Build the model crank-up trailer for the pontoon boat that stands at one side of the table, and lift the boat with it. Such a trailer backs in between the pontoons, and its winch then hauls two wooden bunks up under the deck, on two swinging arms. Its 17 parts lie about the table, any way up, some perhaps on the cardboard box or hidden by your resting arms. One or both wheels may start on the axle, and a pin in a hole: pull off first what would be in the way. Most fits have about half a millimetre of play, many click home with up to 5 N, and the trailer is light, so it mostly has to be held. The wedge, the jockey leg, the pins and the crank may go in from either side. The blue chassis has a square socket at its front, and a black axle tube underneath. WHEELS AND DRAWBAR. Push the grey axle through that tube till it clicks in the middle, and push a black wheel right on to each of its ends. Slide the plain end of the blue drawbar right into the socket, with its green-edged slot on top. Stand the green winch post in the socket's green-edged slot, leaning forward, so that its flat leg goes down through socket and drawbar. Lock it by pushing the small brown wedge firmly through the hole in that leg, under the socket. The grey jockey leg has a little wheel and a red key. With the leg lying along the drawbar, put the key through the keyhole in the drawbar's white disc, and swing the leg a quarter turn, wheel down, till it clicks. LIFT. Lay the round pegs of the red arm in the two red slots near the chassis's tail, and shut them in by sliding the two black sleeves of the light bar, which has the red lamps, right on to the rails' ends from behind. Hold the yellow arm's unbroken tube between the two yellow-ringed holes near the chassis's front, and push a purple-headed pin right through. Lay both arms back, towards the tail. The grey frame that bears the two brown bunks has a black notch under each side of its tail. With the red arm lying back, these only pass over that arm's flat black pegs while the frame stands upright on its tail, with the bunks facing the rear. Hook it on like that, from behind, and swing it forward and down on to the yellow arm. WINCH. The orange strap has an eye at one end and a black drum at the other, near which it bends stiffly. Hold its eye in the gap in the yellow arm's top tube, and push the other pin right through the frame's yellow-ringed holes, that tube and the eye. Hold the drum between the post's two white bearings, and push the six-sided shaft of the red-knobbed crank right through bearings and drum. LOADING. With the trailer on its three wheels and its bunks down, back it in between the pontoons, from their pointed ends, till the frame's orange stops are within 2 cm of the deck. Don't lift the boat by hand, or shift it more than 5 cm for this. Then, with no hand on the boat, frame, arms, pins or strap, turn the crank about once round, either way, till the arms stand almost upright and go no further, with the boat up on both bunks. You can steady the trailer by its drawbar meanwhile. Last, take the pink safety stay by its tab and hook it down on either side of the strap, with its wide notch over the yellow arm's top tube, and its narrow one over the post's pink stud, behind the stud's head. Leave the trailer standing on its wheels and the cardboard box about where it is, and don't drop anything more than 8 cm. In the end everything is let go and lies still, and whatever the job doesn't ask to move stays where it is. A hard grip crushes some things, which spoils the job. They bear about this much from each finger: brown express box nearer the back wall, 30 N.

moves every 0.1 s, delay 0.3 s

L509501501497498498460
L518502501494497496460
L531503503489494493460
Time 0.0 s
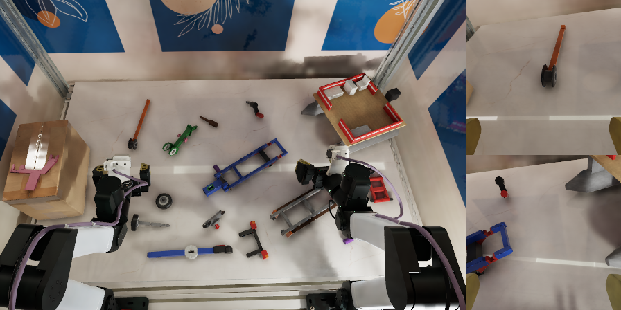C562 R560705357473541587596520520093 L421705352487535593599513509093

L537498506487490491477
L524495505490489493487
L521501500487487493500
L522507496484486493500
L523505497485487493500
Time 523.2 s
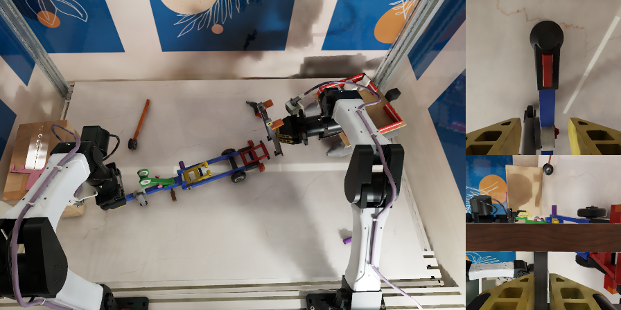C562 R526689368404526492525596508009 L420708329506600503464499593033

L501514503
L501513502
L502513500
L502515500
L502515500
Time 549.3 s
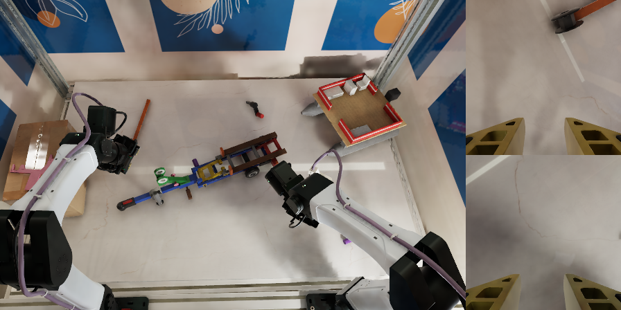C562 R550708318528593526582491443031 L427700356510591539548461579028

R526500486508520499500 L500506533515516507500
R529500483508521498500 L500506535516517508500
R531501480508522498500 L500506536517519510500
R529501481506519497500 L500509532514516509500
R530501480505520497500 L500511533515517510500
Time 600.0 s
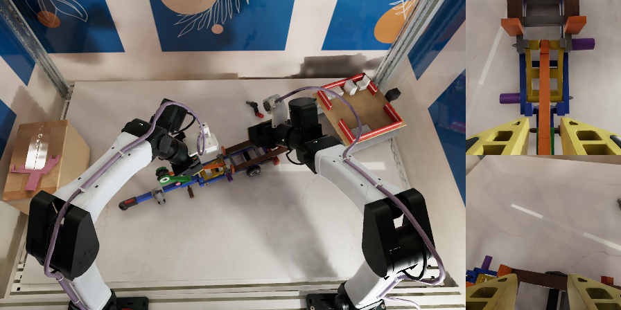C562 R514686373437554556577531556036 L476694347540590517540500408022

R511511552512504490500
R510509541510504492500
R510512539510504492500
R510514540510504492500
R510519547510504491500
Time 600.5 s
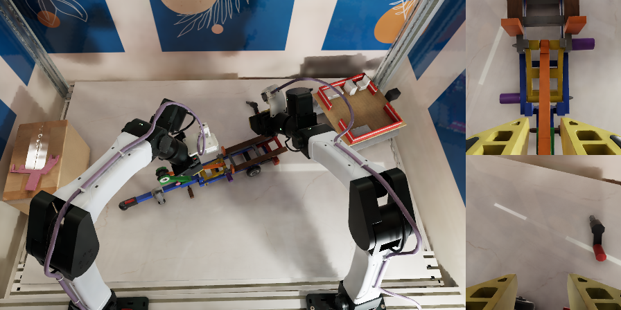C562 R517692387444556561581519556036 L476694347540590517540500408022

R510516537508504493500
R510518532507504493500
R508516528507504494500
R506515530507503495500
R507516527506504495500
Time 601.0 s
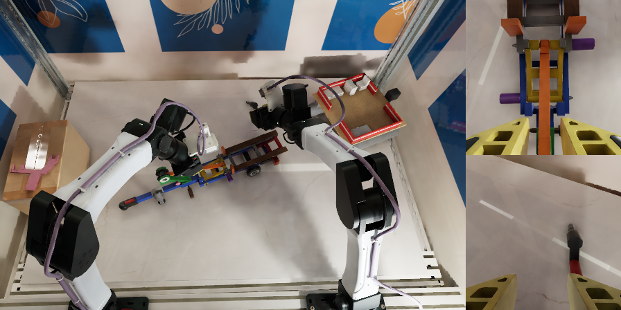C562 R518700397449557564582510556036 L476694347540590517540500408022

R508513523505504496500
R507510521505504496500
R506507520505503497500
R506507519505503497500
R506508517505503497500
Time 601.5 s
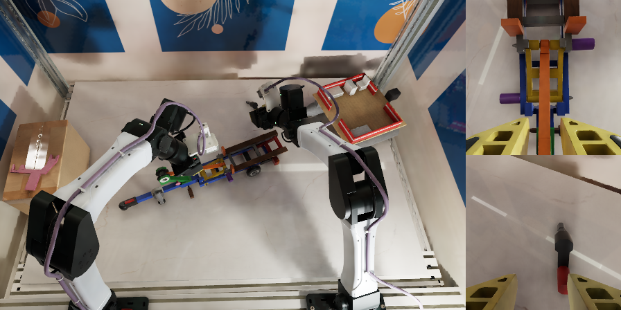C562 R519707403452558566583506555036 L476694347540590517540500408022

R507509517504503497500
R506509517504503497500
R506508516504504498500
R506506514504504498500
R506504512504503498500
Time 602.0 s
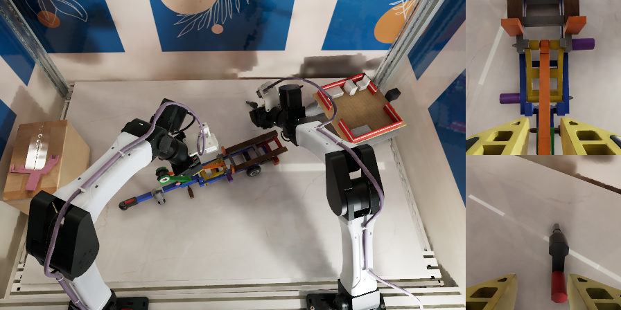C562 R519710405453558566583504556036 L476694347540590517540500408022

R506503512504503498500
R506503512504503498500
R506503512504503498500
R505502510503503499500
R504501506502502499500
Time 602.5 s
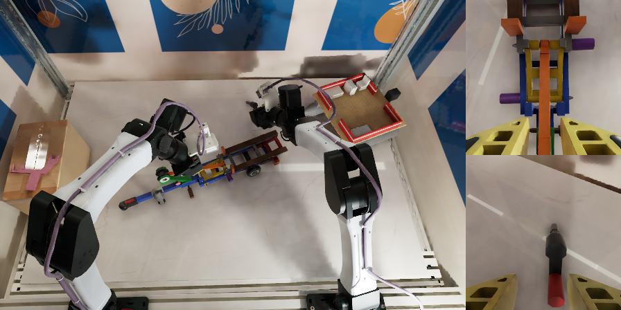C562 R519711407453558567583503555036 L476694347540590517540500408022

R501498504
R500497502
hold
hold
R499502498
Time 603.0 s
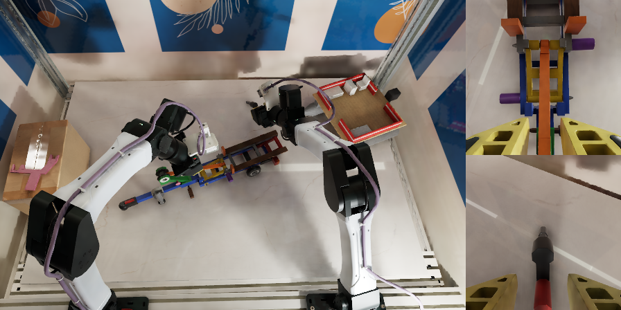C562 R521712409456557569585500553036 L476694347541590517540500408022

R499502498
R499502498
R499502499
R499502499
R499502499
R500502499
R495506503
R491510507
R492509507
R492509507
R490505507500499500500
R489503508
